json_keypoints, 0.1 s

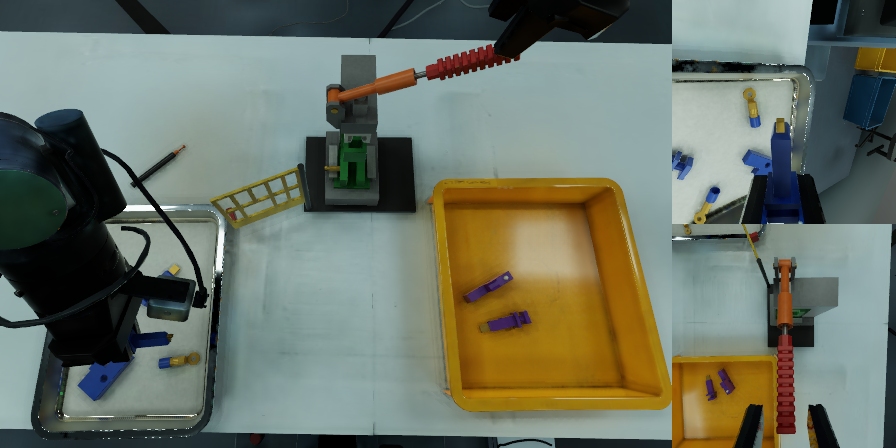R 402 -136 355, -1 30 -95, 100 1 0, 31. L 128 267 142, -53 -3 -84, -84 -10 53, 20. Camera 139 14 612, 29 0 -96, 1 -100 1
{"right": {"points": [402.8, -171.5, 470.0, 376.6, -135.8, 355.6, 427.6, -135.4, 355.4]}, "left": {"points": [192.1, 270.3, 242.9, 111.3, 264.7, 152.2, 144.7, 268.5, 130.9]}}

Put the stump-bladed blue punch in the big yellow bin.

{"right": {"points": [402.9, -171.7, 469.8, 376.1, -135.9, 355.4, 428.5, -135.6, 355.2]}, "left": {"points": [199.0, 257.1, 235.0, 131.0, 248.7, 136.0, 148.1, 251.3, 126.0]}}
